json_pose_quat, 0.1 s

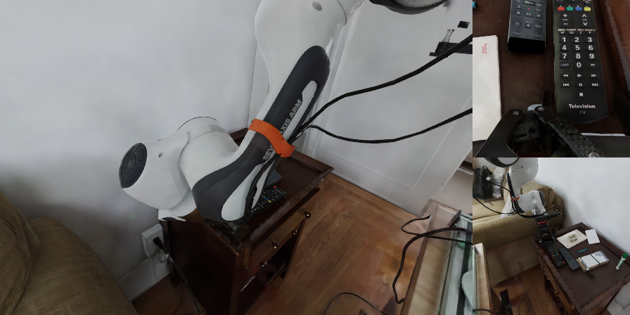R 485 140 276, -6 -65 -76, -100 8 1, 68. Camera 217 459 732, 57 -63 -53, -71 -70 8
{"arm": {"position": [0.485, 0.140, 0.276], "rotation": [0.258, 0.636, -0.689, 0.233], "gripper": 0.068}}

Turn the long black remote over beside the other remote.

{"arm": {"position": [0.486, 0.152, 0.298], "rotation": [0.254, 0.635, -0.693, 0.229]}}
